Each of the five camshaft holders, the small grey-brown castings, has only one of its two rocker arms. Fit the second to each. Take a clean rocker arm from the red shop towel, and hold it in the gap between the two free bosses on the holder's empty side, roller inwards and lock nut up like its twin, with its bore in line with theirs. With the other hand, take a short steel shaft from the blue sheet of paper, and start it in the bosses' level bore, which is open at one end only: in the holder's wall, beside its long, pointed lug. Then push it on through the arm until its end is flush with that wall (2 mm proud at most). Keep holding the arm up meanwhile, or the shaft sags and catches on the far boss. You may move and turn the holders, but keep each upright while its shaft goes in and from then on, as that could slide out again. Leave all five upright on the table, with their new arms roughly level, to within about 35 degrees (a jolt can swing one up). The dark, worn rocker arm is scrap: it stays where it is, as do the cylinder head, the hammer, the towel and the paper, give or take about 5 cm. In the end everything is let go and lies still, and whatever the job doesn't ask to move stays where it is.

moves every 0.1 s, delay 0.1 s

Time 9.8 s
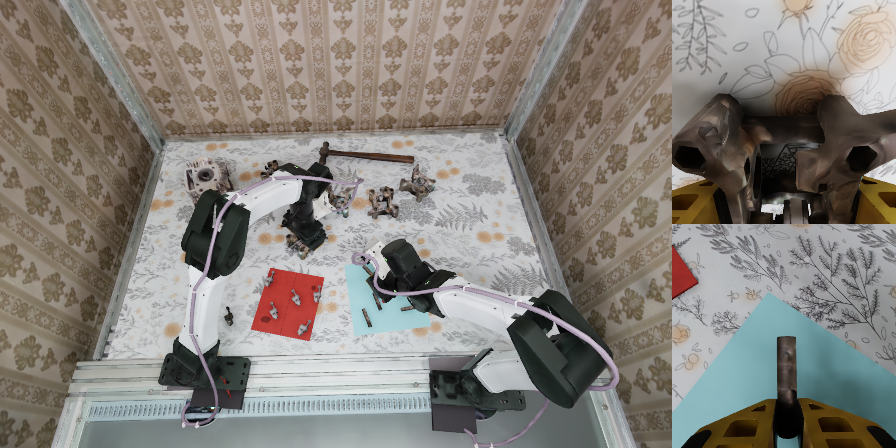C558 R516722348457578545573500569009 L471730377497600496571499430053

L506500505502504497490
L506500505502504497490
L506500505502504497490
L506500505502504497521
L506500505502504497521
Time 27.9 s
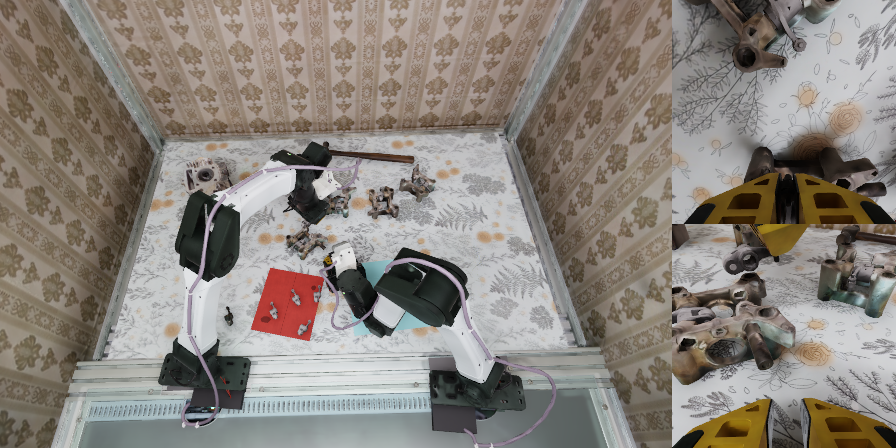C558 R490728367459531586591501542014 L479719389513598512571499429006

R498499501500499500486 L499502497499500501495
R497500502500499500486 L500505496498500502495
R496500503 L500507494498501502495
R494501504 L501508493497501503495
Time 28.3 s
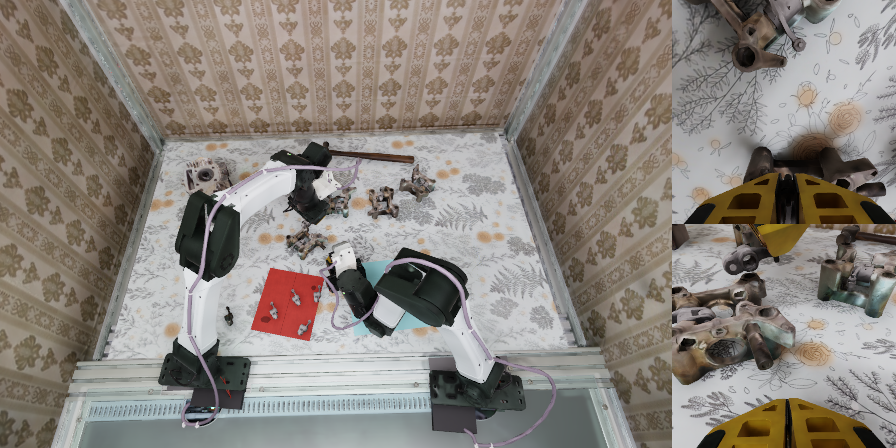C558 R490728367459531586591501542000 L479719389513598512571499429006

R493501505 L501510491497501503495
R492502506 L501511491497501503495
R493502505 L499508493497500503495
R494504504 L498506495498500503495
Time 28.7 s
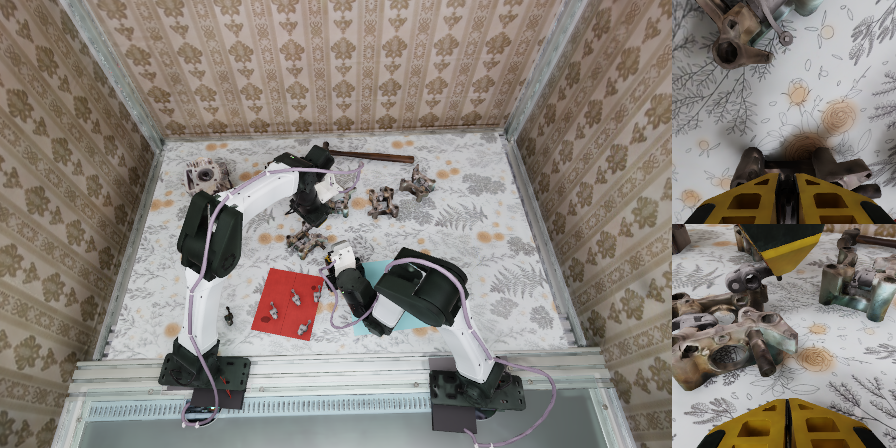C558 R489727368459530586591502542000 L480721387512599510570499429006

R496506503 L498505497
R496506503 L498503497
R496506503 L498503497
R496506503 L498503497
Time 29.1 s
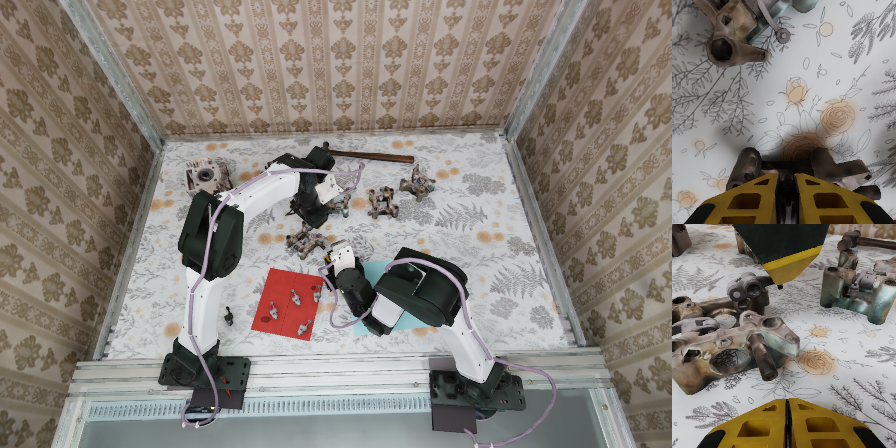C558 R489727368459529586591502542000 L480722387512599509570498429006

R497507502 L498503498
R499509501498499497500 L498501499
R501510500498500497500 L498500500
R501507500498500497500 L498499500
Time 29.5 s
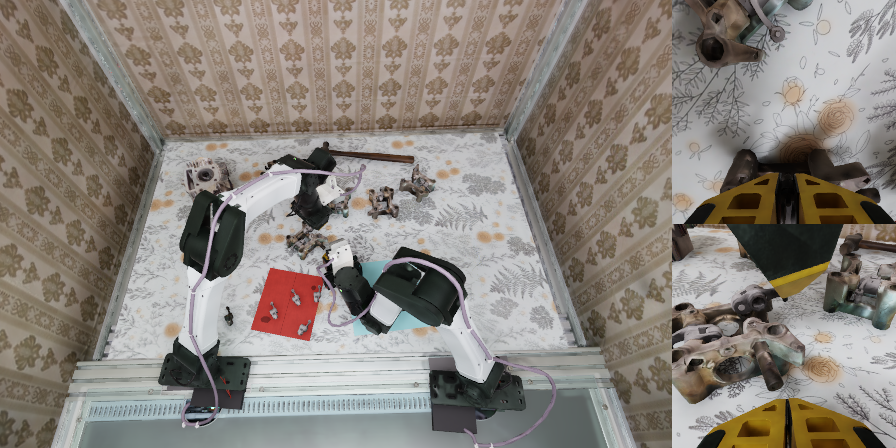C558 R488728369459530586591502542000 L480723386511599509570498429006

R501505499 L498499500
R501502500 L498498500
L498498500
L498499500
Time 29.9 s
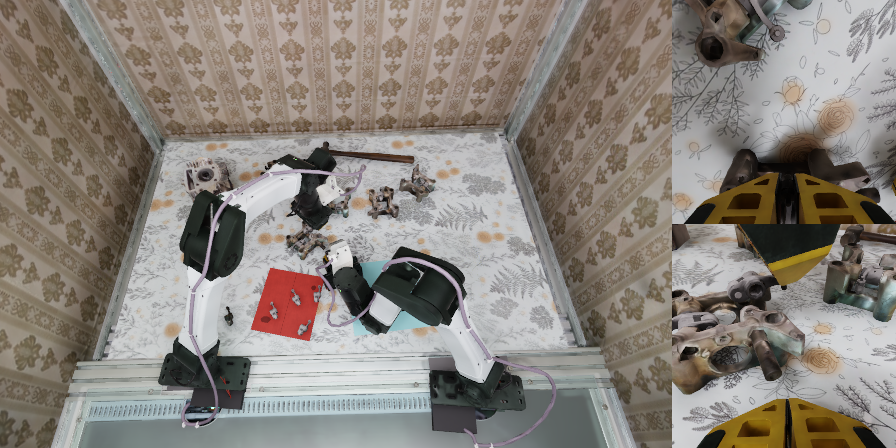C558 R488729368460532586591501542000 L480723386511599509570498429006

hold
R499498500
R499498500
R500498500
R500498501
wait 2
R498498501 L500500500500504500495
R497498503 L499501499500507501495
R496498504 L499502498499507502495
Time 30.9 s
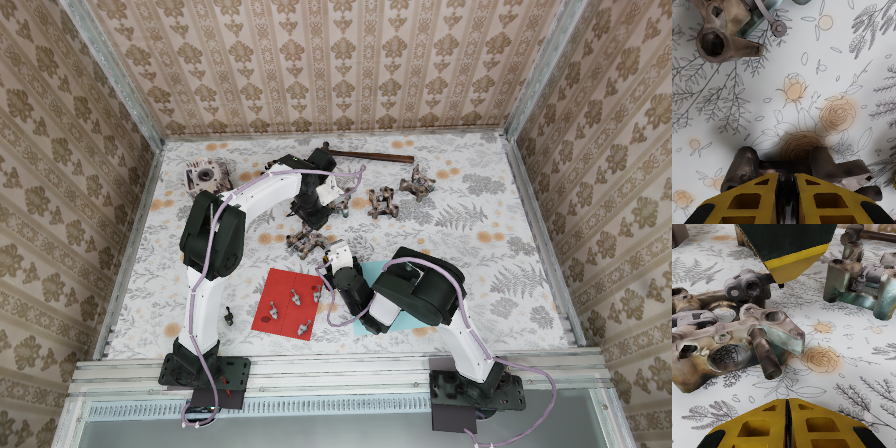C558 R488729369460531586591501542000 L480723386510599508569499428006

R496500504 L499504498499507502495
R497501503 L499506498498506502495
R497503503 L499508499497506503495
R499504502 L500507500497505502495
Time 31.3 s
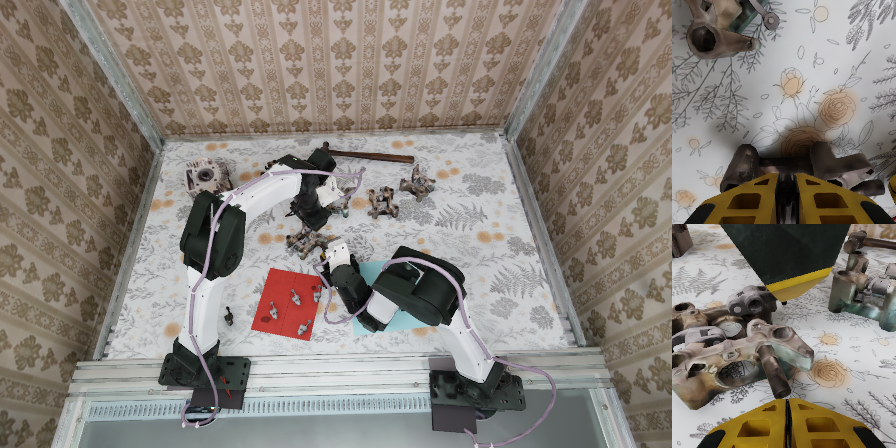C558 R486727370459530586590502543000 L479724385509599507567499426006

R500505501 L500505500498504502494
R502506500 L500502500499503501495
R502506500
R502506500
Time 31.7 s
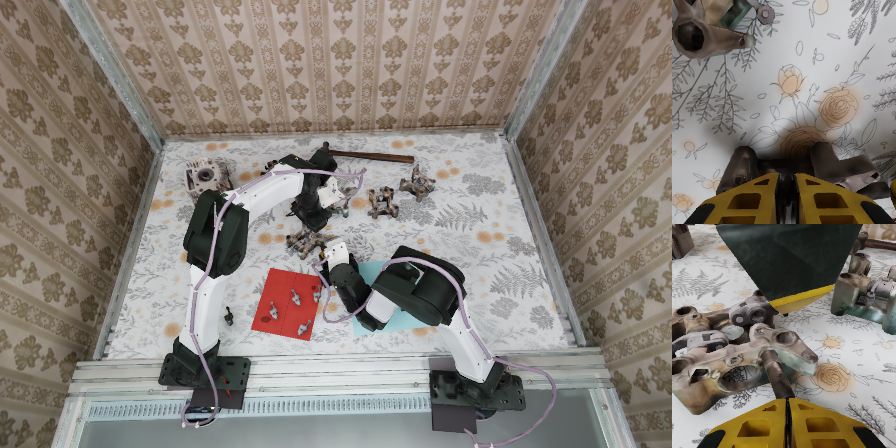C558 R486727370459530586590502543000 L479725385508600505566498425006

R502506500
R502505500 L500502500
R502505500 L500502500
R502503501
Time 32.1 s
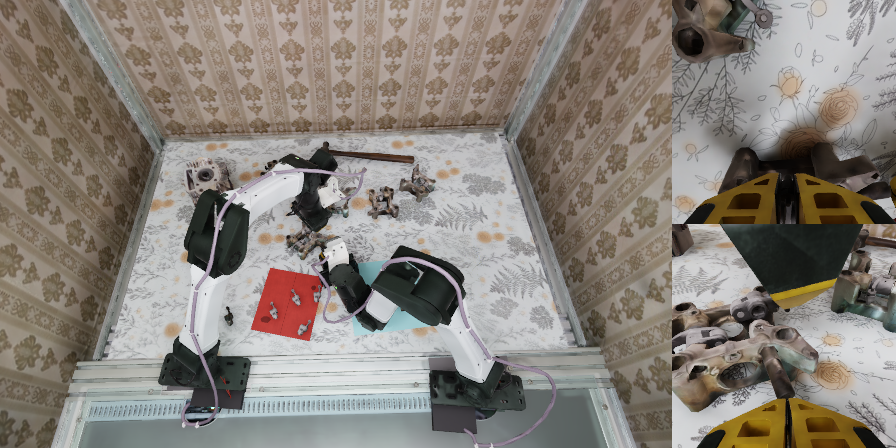C558 R486728370459531586590501543000 L479725385508600505565499424006

R501502501
hold
hold
hold
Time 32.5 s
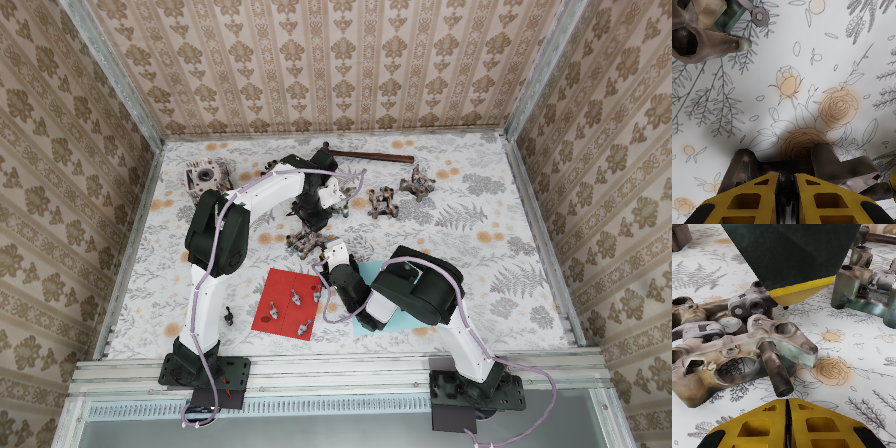C558 R486729370459532586590501543000 L479725385508600504564498423006

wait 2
L500502500500498500494
L499505500499497501494
L499505500499497501494
L499508500498495501494
L499508500498494501494
L499505500499494500494
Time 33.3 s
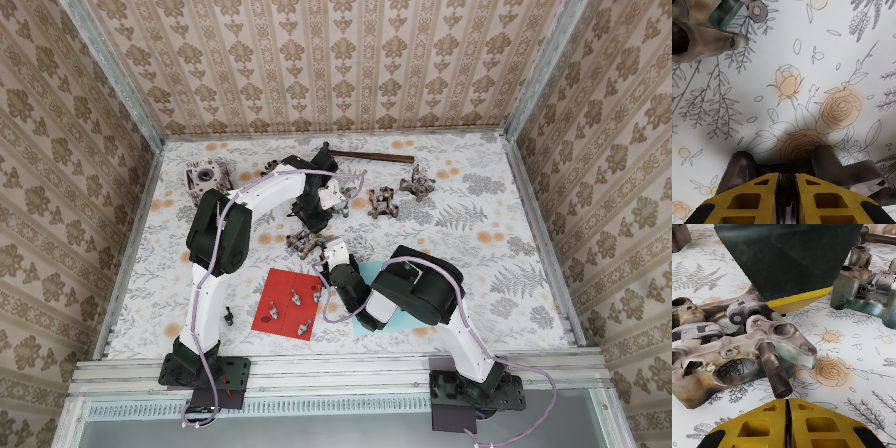C558 R486729370459531586590501543000 L479727385506600503565498424006

L500502500499495500494
L500500500500496500494
L500500500500497500494
R498499502 L500500500500497500494
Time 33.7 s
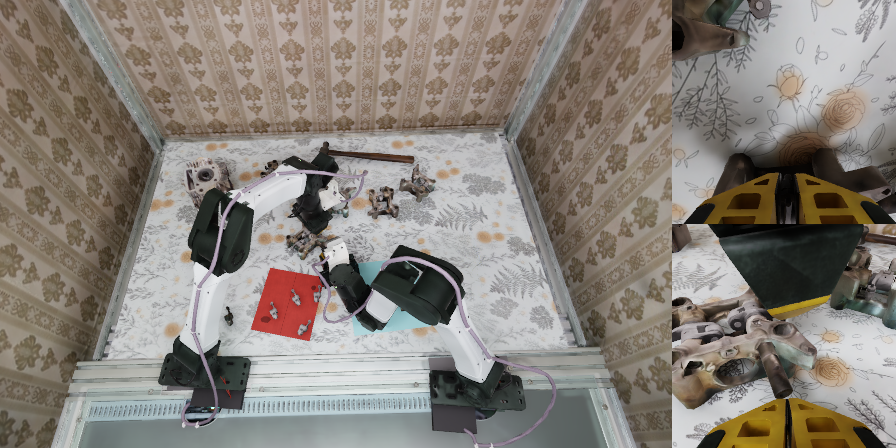C558 R486729370459531586590501543000 L479728385506600502566498425006

R496499504 L500500501500497500494
R495498505
R495499506
R495500505
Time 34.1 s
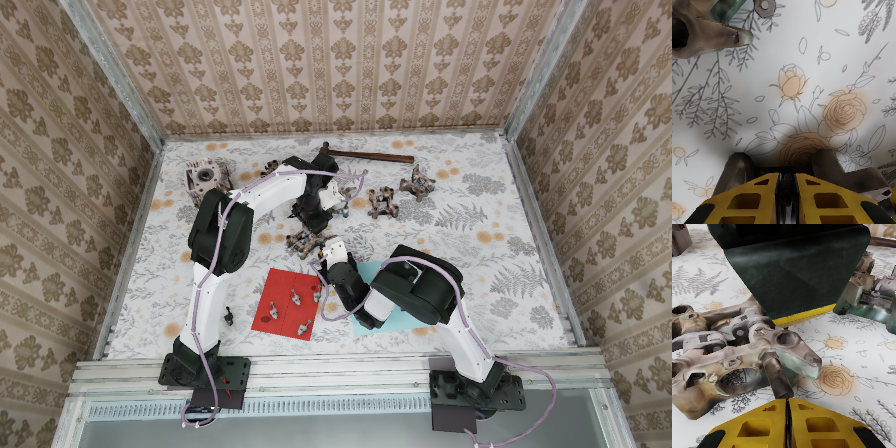C558 R485728372459531586591501542000 L479728385506600503568498426006

R495501506
R495502505
R496502505
R497502503
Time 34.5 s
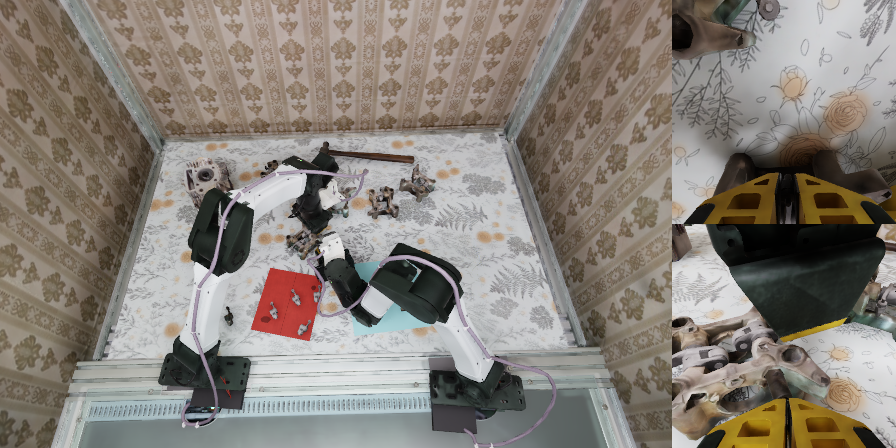C558 R483727374459531586591502542000 L479728385506600503568498427006

R498502501
R499502500
R500502500
hold
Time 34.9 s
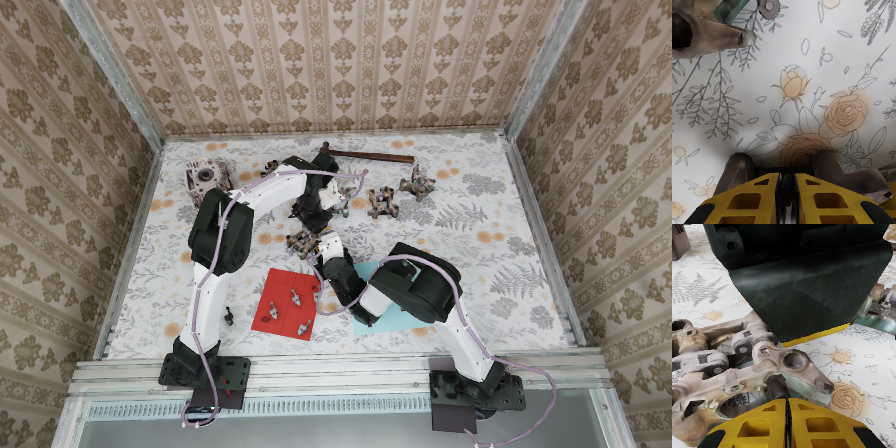C558 R483728374459531586591501542000 L479728385506600503568498427006

hold
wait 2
R498500502
R496500504
R495500505
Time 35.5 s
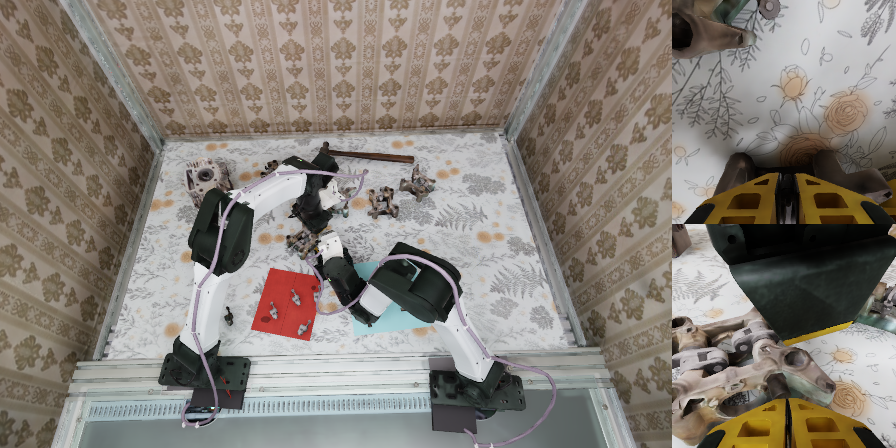C558 R482728375459531586590501543000 L479728385506600503568498427006

R495500506
R495500505
R494500505
R496500504
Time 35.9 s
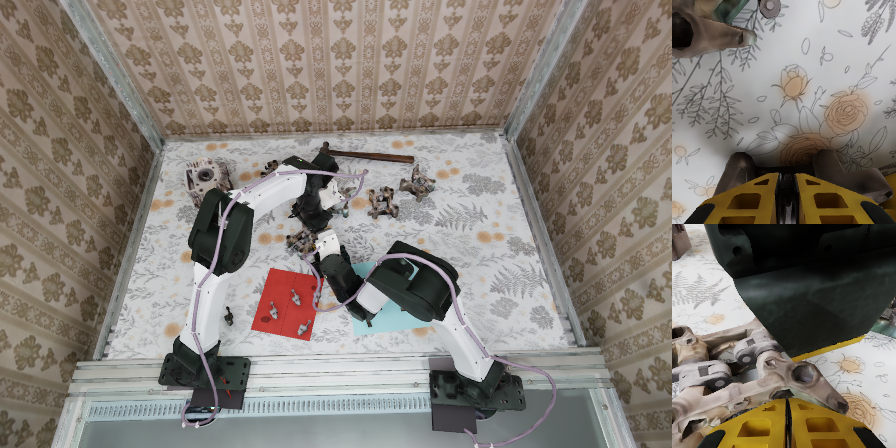C558 R480728377459531586590501543000 L479728385506600503568498427006

R498500502
hold
R499499500
R499499500
R499498500
R499498500
hold
R499498500
R499499500
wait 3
R500498499 L500500500500500500514
R501497498 L500500500500500500506
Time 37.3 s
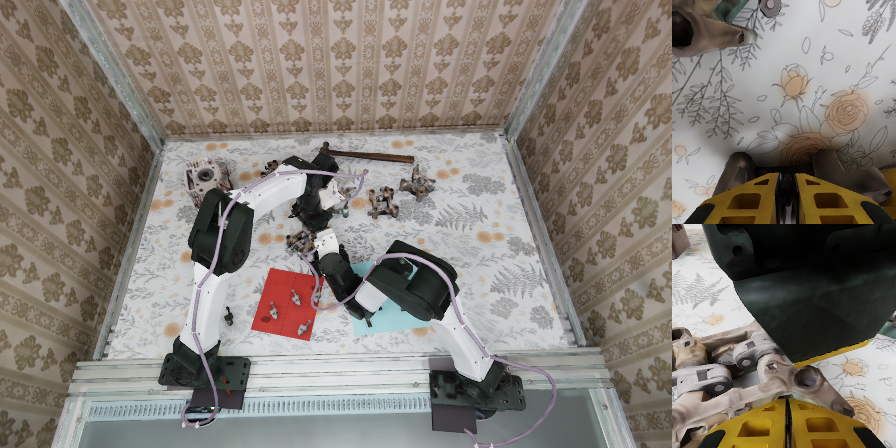C558 R480728377460532586591501543000 L479728385505600503568498427008

R503495494 L500499500
R506493491 L501498499
R511491484 L501495499
R516489478 L501492498
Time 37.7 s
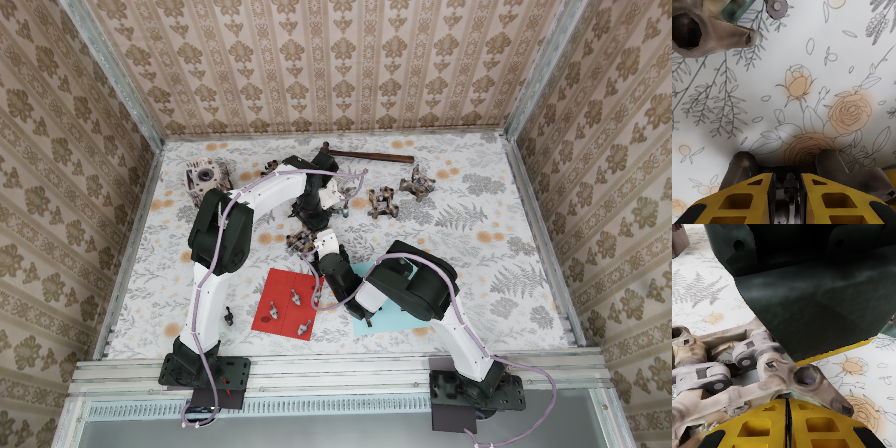C558 R481730376460533585590500543000 L479727386505600504568499427012

R521473472499501500500 L500488497
R521458467499501501500 L498485495
R538461459489506498500 L492483488497499502500
R558475454479511495500 L486483482496498503500
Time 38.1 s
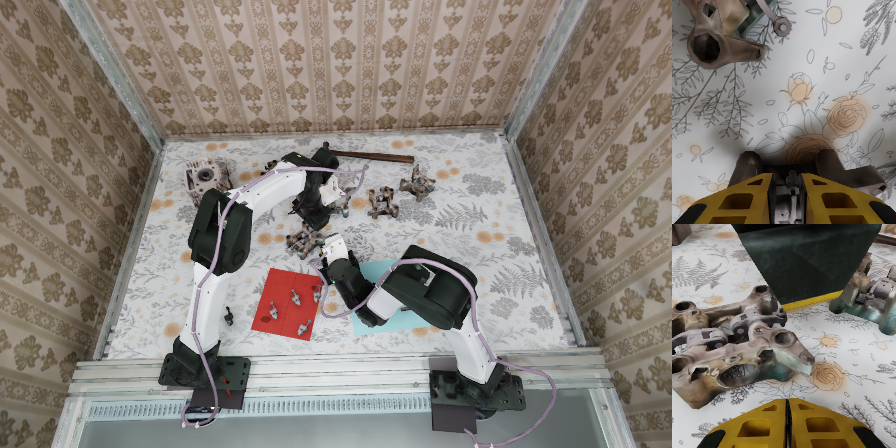C558 R487720367459536584590500545000 L479725387506600504568499427012

R577500451470516490500 L481486476495497504500
R586520447465518486500 L477488473495496505500
R591533444462518483500 L479487475497496504500
R594536442461518483500 L483486480498496503500
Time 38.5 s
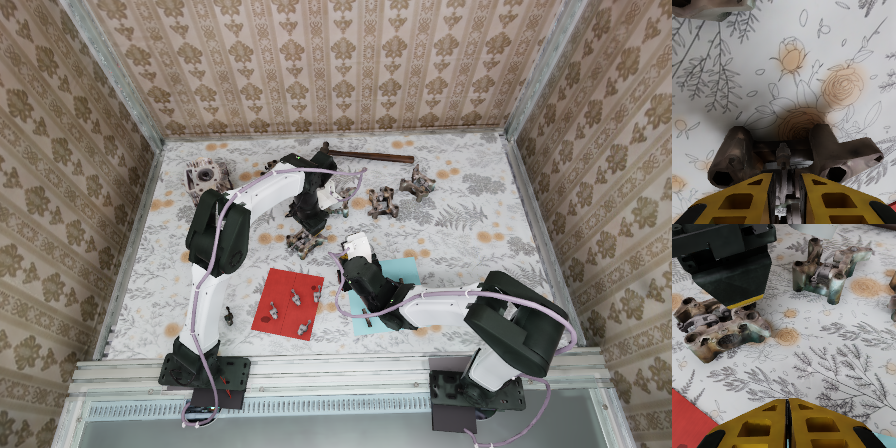C558 R505714355470557576594505534000 L475725381502600499569497428012

R590533445463517485500 L488486487500497502500
R583529447466515486500 L491487490
R567530454471512489500 L491487492
R555529460477510491500 L491487492
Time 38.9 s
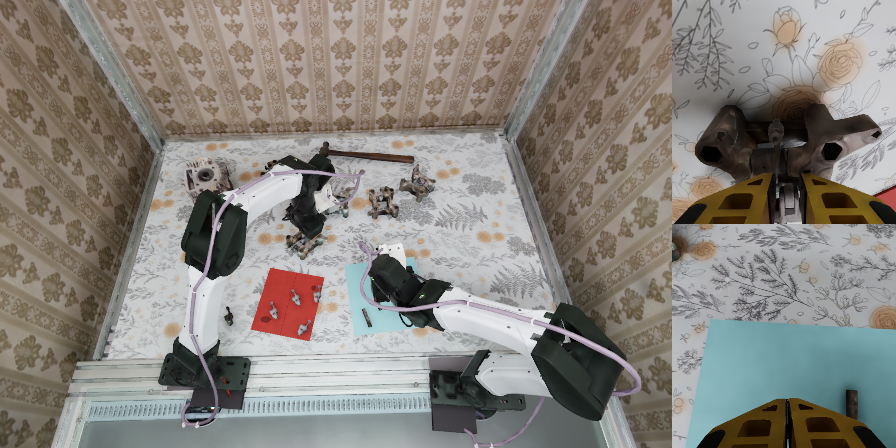C558 R527717345486579559598504519000 L475725379502600498570497429012

R538528470484507493500 L492487493
R525526478490505495500 L492487493
R516518486494504497500 L494488495
R512513490496504498500 L495492496
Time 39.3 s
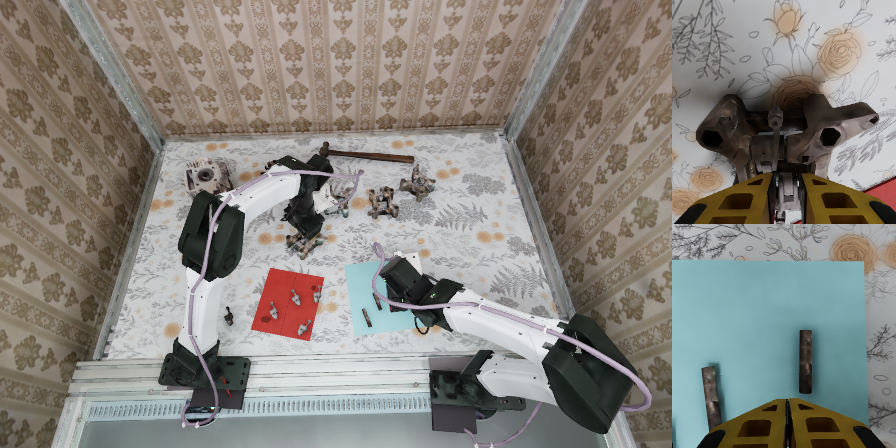C558 R534723339491586550599501516000 L473722378502600499571498430012

R511510492498504498500 L497498497
R511509492498504498500 L498502497
R511509493498504498500 L499503499
R511509493498504498500 L500502500
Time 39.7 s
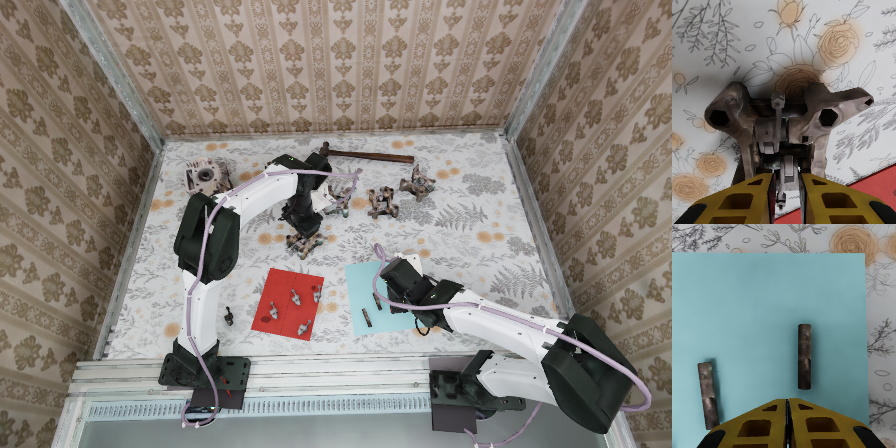C558 R534724339491586550599501515000 L473721378501600499571499430012

R509507494499503498500 L500502500
R507503497
R504500499
R503498500
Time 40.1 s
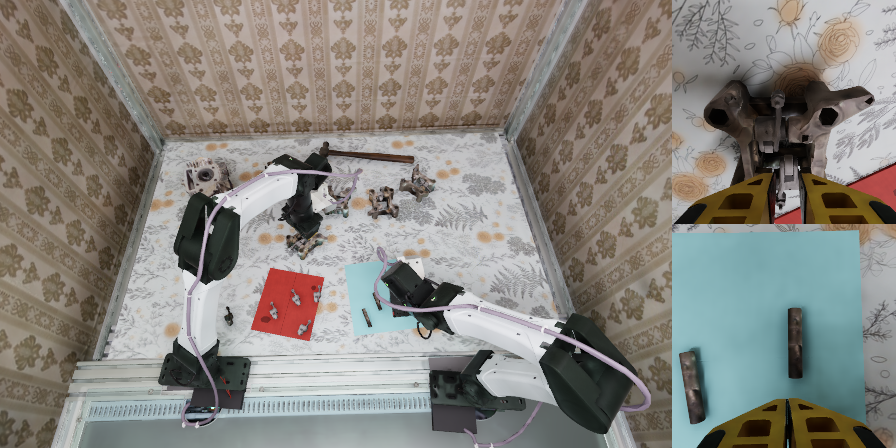C558 R536726337493588548599501513000 L472721378501600499571499430012

R503498500
R502498500
R502499500
hold
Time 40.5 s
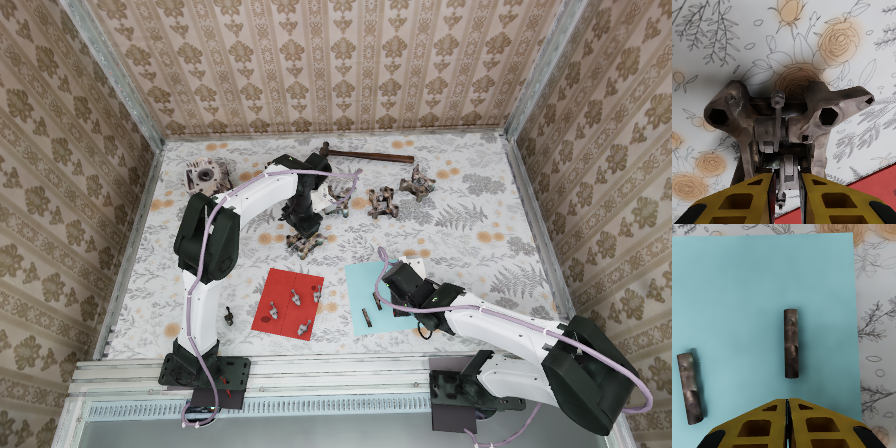C558 R537725337494587549599500512000 L472721378501600499571499430012

hold
hold
hold
R500503503500499500526 L500501500500500500540
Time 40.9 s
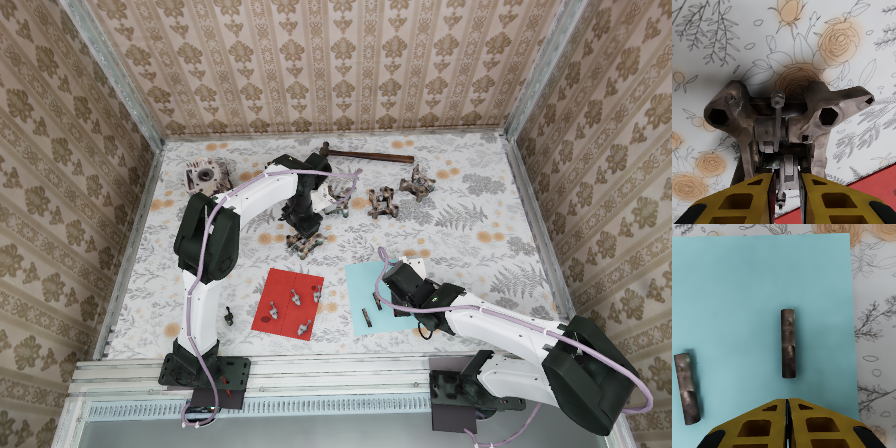C558 R537725337494587549599500512000 L472721378501600499571499430012

R500506507500499500526 L500501500500500500540
R499511512500499500518 L500502500500500500540
R497515518 L500504500500500500527
R493516518 L500507501500500500517
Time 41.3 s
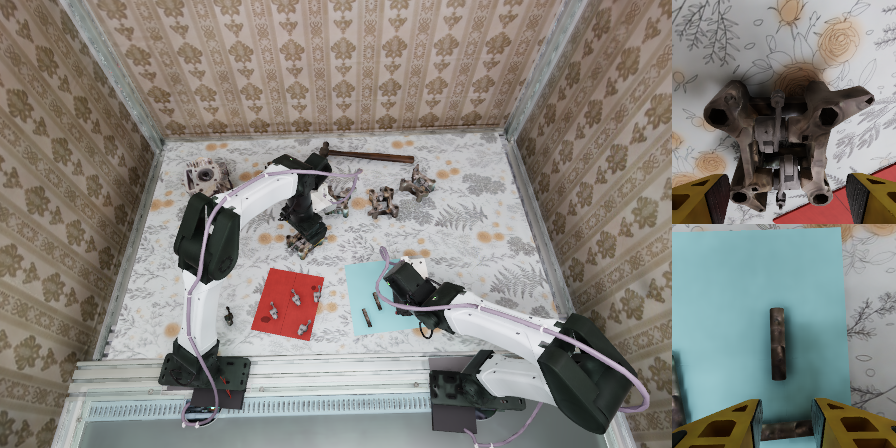C558 R539728339498588547600497509026 L472721377500600499571499430073

R490515516502497503500 L500509501
R488511512502496504500 L501514503
R488510510502496505500 L501519505
R489508509502496505500 L502520506
